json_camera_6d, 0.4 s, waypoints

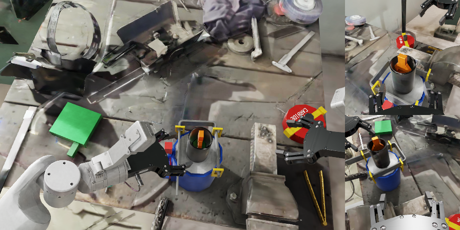R 247 50 659, -73 -7 68, 46 -79 41, 71. L 12 79 690, 83 -19 53, 45 79 -42, 71. Camera 879, 0 -46 -89
{"right": {"position": [0.247, 0.050, 0.659], "rotation": [-0.509, -0.612, -0.605, 0.457, -0.788, 0.413], "gripper": 0.071}, "left": {"position": [0.012, 0.079, 0.690], "rotation": [0.337, -0.579, -0.743, 0.446, 0.793, -0.415], "gripper": 0.071}}

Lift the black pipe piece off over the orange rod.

{"right": {"position": [0.247, 0.050, 0.659], "rotation": [-0.509, -0.611, -0.606, 0.455, -0.789, 0.413], "gripper": 0.071}, "left": {"position": [0.061, 0.062, 0.712], "rotation": [0.332, -0.577, -0.746, 0.447, 0.793, -0.414], "gripper": 0.071}}
